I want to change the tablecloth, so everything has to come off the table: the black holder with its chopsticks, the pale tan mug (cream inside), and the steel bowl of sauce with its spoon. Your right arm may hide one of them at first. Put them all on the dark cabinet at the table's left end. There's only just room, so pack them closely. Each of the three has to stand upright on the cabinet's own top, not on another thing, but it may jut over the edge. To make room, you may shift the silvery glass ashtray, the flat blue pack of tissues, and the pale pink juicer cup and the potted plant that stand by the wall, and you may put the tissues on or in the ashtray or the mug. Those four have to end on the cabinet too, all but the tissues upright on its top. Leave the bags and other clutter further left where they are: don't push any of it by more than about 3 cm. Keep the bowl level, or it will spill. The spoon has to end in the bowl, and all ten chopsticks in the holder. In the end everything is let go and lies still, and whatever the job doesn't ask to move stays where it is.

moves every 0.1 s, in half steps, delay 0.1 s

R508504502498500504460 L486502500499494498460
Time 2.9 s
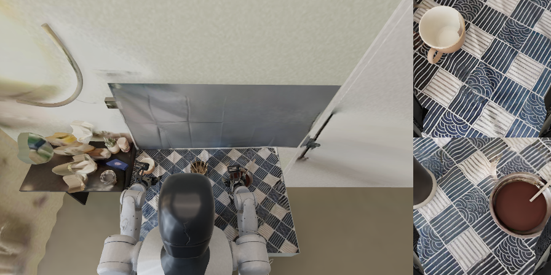C555 R548808393482557580598503520121e560803271 L429805395511560579599497488121e420799271

R518510503496500505460 L470502498496488498460
R535516506492502510460 L447504496494478494460
R544520505490504514460 L434504497493472493460
R553522509490504514460 L429504496492470491463
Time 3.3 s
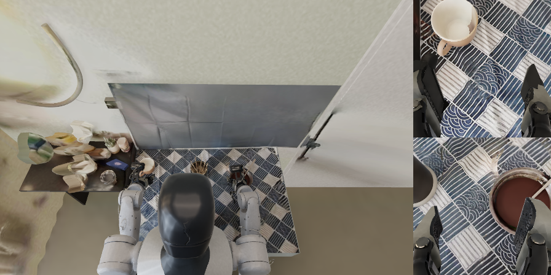C555 R551811393478559578598510519070e561803272 L422806394504562578600494500070e421799272

R553524509488504515473 L429504496492470491478
R556524510488504515489 L429504496493468493493
R553522509488504515500 L429504496493470493500
R553524509488504515500 L431506496492470491500
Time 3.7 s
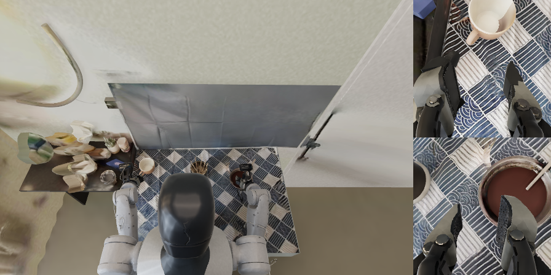C555 R561816394473563573596523516036e564803277 L407807393491567574597489522041e422800275

R553524509488504515500e543488520 L429504496492470491500
R556524510488504515500e551486520 L431504496492470491500e483498530
R558524508487502513500 L427504497493470493500e479496530
R555524508488502515500 L427504497491472494500
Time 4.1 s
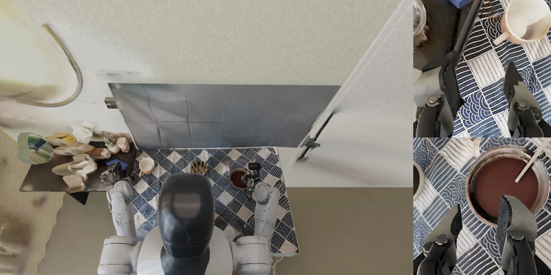C555 R570821396466565568593535512036e571801281 L392809392480572566589485543041e421800281

R554522511489504516500 L429504496491470494500
R553522509488504515500e551478520 L427502497493470493500
R553522509488504515500e558472517 L429504496493470493500
R556526507487502513500 L426502495493470493500
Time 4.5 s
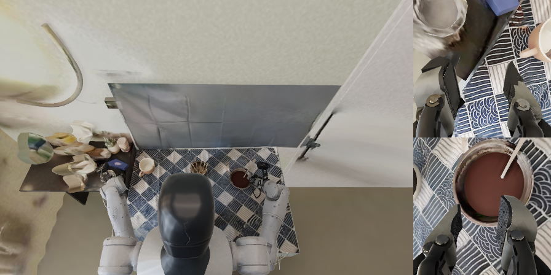C555 R579825398459566563588547507036e578798286 L377810391471578556577484562041e418798288

R553526509488502515500 L429502496492470491500
R550526511488504515500 L429504496492470491500
R547524510488504515500e543468527 L435506499493474493500
R530514507494502509500e542470511 L457504499495482496500
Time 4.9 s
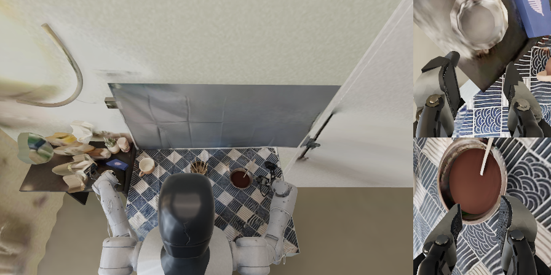C555 R589831399453566558582557501036e585794292 L363812390465582544561484578041e415796296

R524520504495502503500 L469508500497486495500
R513522506494500506500 L479514504497488492500
R509520506494500506500 L471514499496488498500e508490528
R507512507496502505500e518484510 L475510502497490499500e513490527
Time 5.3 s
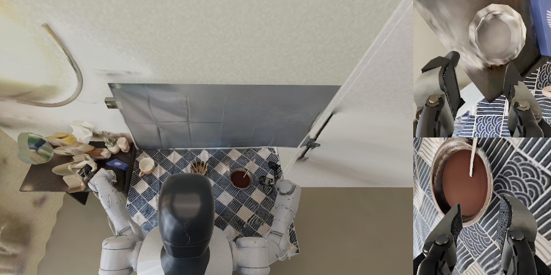C555 R593835400450566556579561498036e590790295 L355814389463585538552485584041e418794304

R503510505e521484503 L486508504500492496500
R507512500 L489508502
R501510502 L491510501
R498508504498500501500 L492512503e516496514
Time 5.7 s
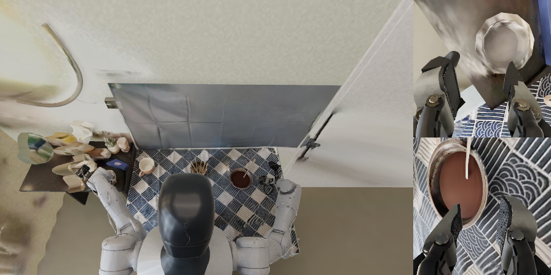C555 R594836401449566555578563497036e592788296 L352816390462586536548485586041e420793307

R497510502 L492512503500498500500e519494519
R497510502e511490502 L496512505501496497500
R497508502e514490500 L497508502
R503506498
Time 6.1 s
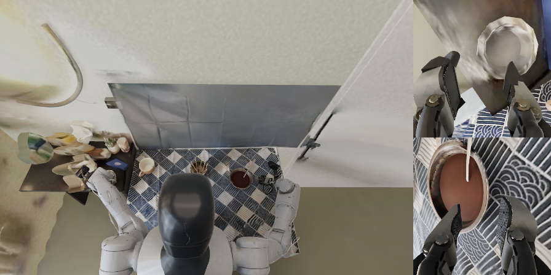C555 R593838402449566555577563497036e592787297 L351818390462586535547485587041e422792309

R503502498
hold
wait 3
L498512504
L494522509
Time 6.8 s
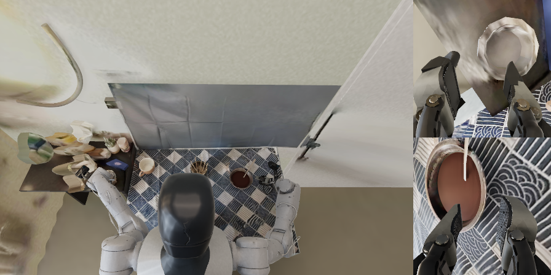C555 R593838402449566555578563496036e593786297 L351819391462586535547485587041e422792309

L492540514
L489552516
L493556512e508496509
L498550508e510496508
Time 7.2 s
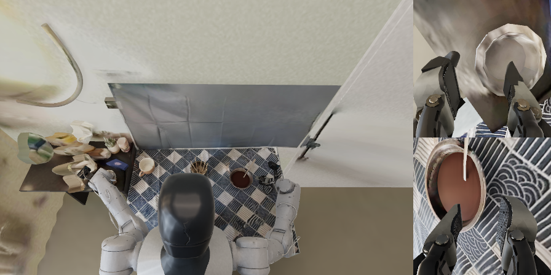C555 R593838402449566555578563496036e593786297 L349827393462585535547485587041e422792310

L504532507
L502522503
L500520504
L504516502500500500460
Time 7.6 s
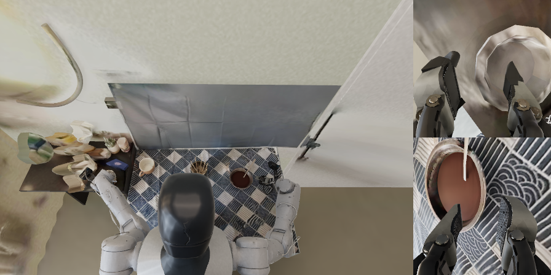C555 R593838402449566555578563496036e593786297 L348833394462586535547485587041e423792311

L503508501499500498460
L502502499499500498474
L502502499500500500484
L502490499500500500484
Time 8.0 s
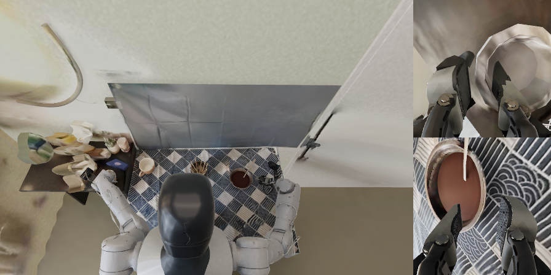C555 R593838402449566555578563496036e593786297 L349835395462586535546485587017e423791311

L502480499500502500484
L498468501
L495458503
L493468504
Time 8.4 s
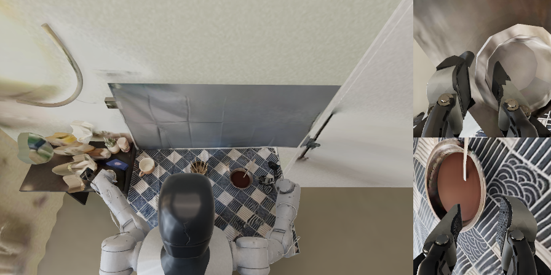C555 R593838402449566555578563496036e593786297 L350832394463587534547485587017e423791311

L494482506e504494510
L498492504e505496508
L500492504
L498492504
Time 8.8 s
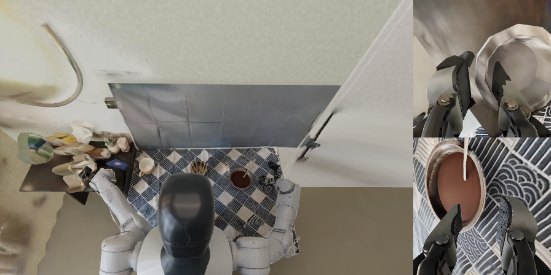C555 R593838402449566555578563496036e593786297 L349829394463586534547486587017e424791312

L497494502
L497494502
L497496502
hold
hold
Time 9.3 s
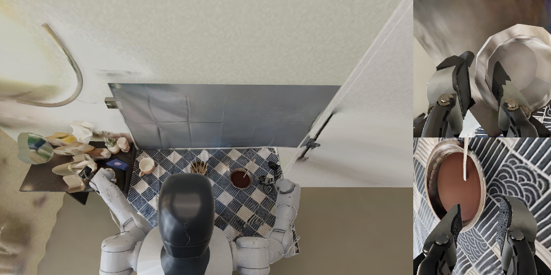C555 R593838402449566555578563496036e593786297 L349829395462586535547485587017e424791312

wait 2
L490500492500496500490
L482502483500492500490
L466504469500488500490
L455508460498484501490
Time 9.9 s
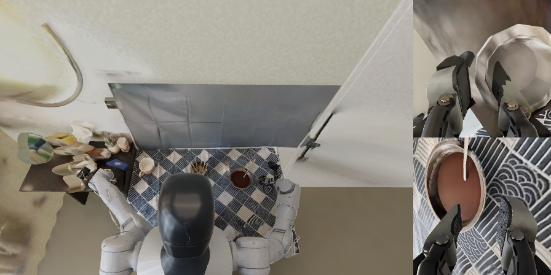C555 R593838402449566555578563496036e593786297 L347829393461586534544485588017e423791312

L448508455498482501490
L450508456499484498490
L462516463499486498490
L473524472500490500490e501500502
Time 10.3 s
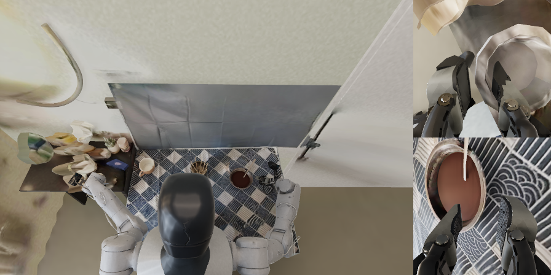C555 R593838402449566555578563496036e593786297 L336830385457586529534485593017e420791311

L491526486e508500502
L501524494
L506516501499500498516
L504510500499500498516
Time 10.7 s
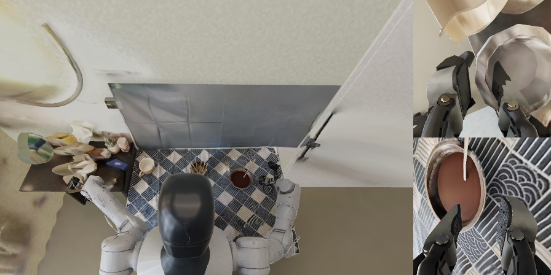C555 R593838402449566555578563496036e593786297 L334833382456585528531485594018e421791311

L503492498499500498513
L501480494
L508462505
L516454514497502502500
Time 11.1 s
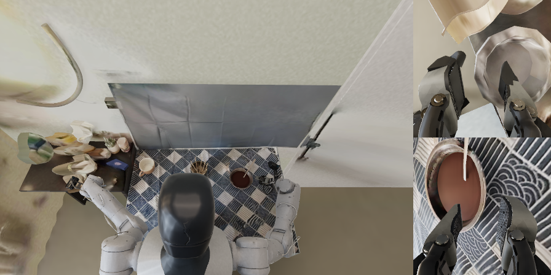C555 R593838402449566555578563496036e593786297 L334830382457586528531485594031e421791312

L533468533
L543488546497502502500e530486528
L553502554495504503540e535482532
L553502557497504502540
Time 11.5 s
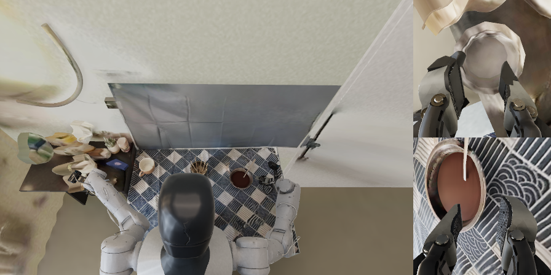C555 R593838402449566555578563496036e593786297 L339824388454585526532488594038e423789316

L552502555497504502531
L550502553495504503512
L553502554494504502500
L552502555494504502500
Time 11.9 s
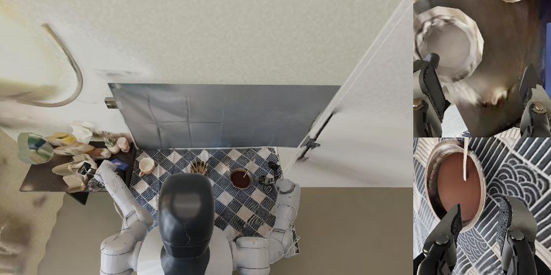C555 R593838402449566555578563496036e593786297 L348824399452584525533491594075e427785321

L550500553495504503500
L552502552495504503500e523474528
L550502553495504503500e521472529
L548502550
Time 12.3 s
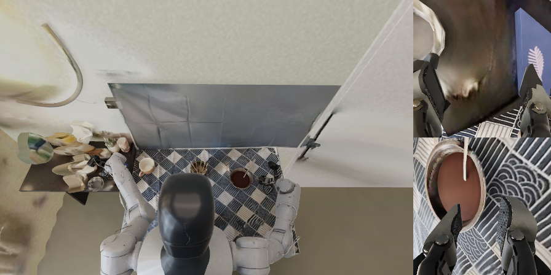C555 R593838402449566555578563496036e593786297 L356823410450583523535495594075e430781326

L534502531498504501500
L529502524
L527504523496502500500
L528504525
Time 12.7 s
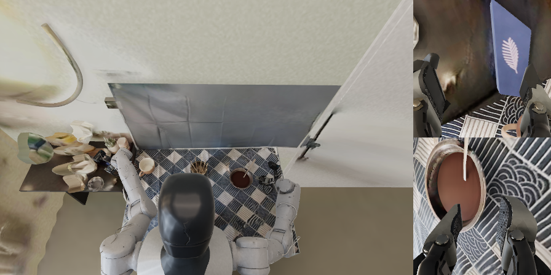C555 R593838402449566555578563496036e593786297 L362822416450583523536496593075e431777330

L523502521497502502500
L516504514
L515504512
L514504510
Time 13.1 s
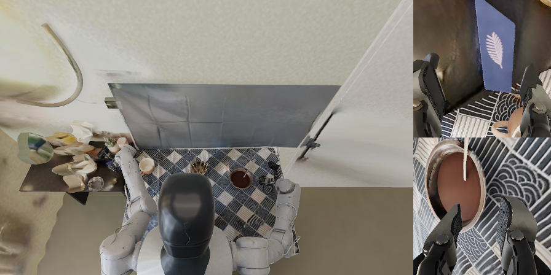C555 R593838402449566555578563496036e593786297 L366822420449583522537498593075e432774332

L514502510
L514502510498502501500
L513504509
L509506504
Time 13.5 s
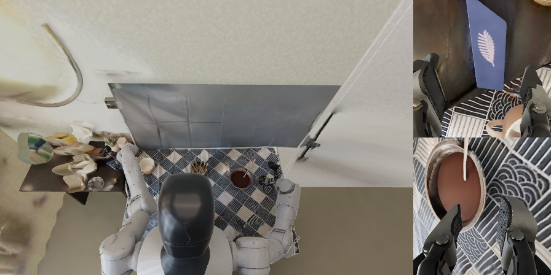C555 R593838402449566555578563496036e593786297 L367822423448583523538498593075e432773333

L507506500
L504504500
L504504500
L504504500
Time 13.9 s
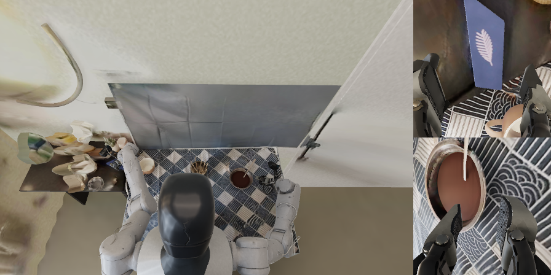C555 R593838402449566555578563496036e593786297 L368822423448583522538498593075e432772334

L503502498
hold
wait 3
L495512503
L493522507498498501500
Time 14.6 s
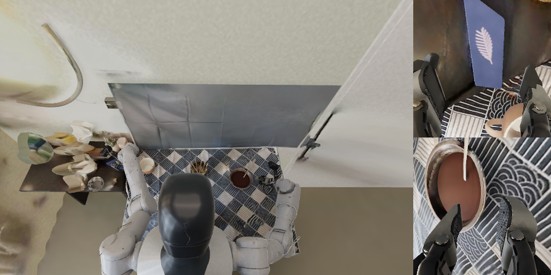C555 R593838402449566555578563496036e593786297 L368823423448583522538499592075e431772334

L485540510
L482550516499496498500
L486556509
L493552504
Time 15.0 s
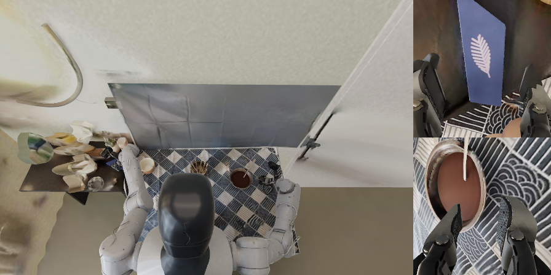C555 R593838402449566555578563496036e593786297 L366831425448583521536500593075e427769336

L497540499
L499528498
L498512501502498499460
L497504499502498499460
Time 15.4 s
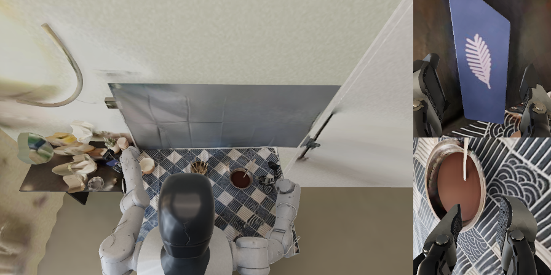C555 R593838402449566555578563496036e593786297 L366838426448583521536500593069e424766338

L497500499500498500460
L497500499500498500460e505492504
L497490499500500500462
L504482502501500497462
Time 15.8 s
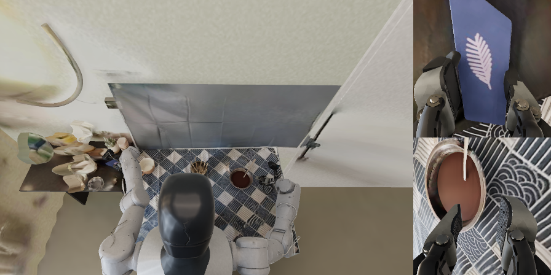C555 R593838402449566555578563496036e593786297 L365838425448583520535500594039e424766338

L498452501501500502462
L496430500
L495436503
L494454502
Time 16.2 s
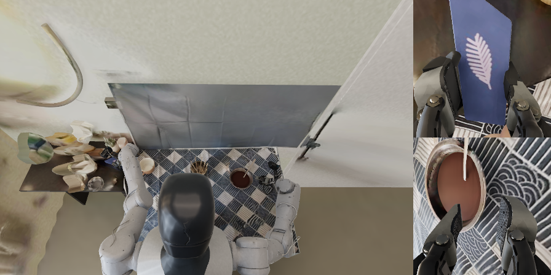C555 R593838402449566555578563496036e593786297 L366829426448583520535499594039e428767337

L497478499
L497492499
hold
L496500498
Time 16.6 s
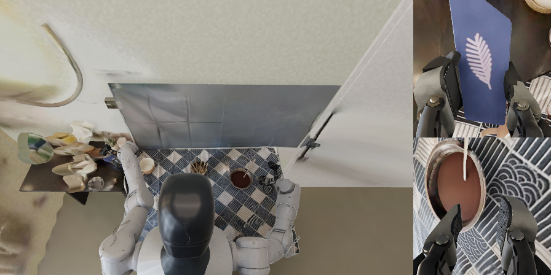C555 R593838402449566555578563496036e593786297 L366825426448583521535499594039e429767337

L496500498
L496500498
hold
hold
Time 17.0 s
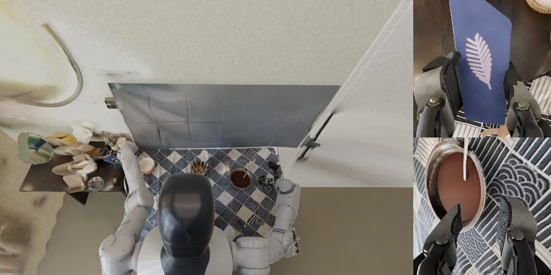C555 R593838402449566555578563496036e593786297 L365825426448583521535499594039e429767337

hold
hold
L494498494500508500490
L491498489500518500490
L481502474500528500490
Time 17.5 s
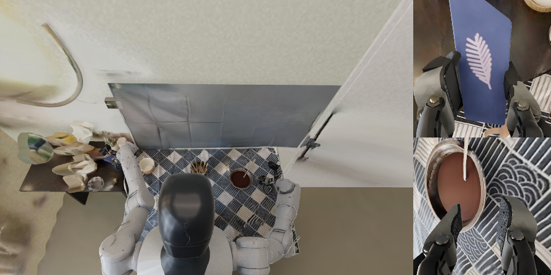C555 R593838402449566555578563496036e593786297 L365824426449583523540499592039e429769336

L480504468500534500490
L475502461498536501490
L477502465498536501490
L473500465501536502490
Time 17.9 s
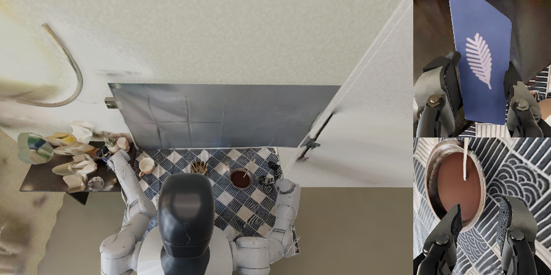C555 R593838402449566555578563496036e593786297 L362824420458583536563499577039e430778329

L472500463501536502490
L471502462500536500490
L472502463498536501490
L469502463498534501490
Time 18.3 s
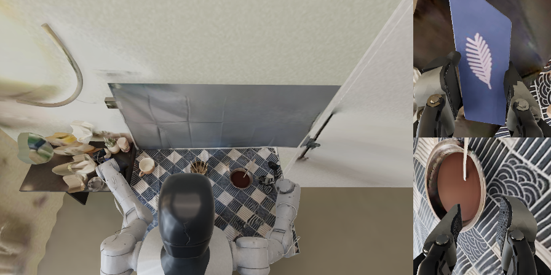C555 R593838402449566555578563496036e593786297 L359824415470583547583499556039e426784322

L472502463500536500490
L470500460500536500490
L469500458498536501490
L464500454498536501490
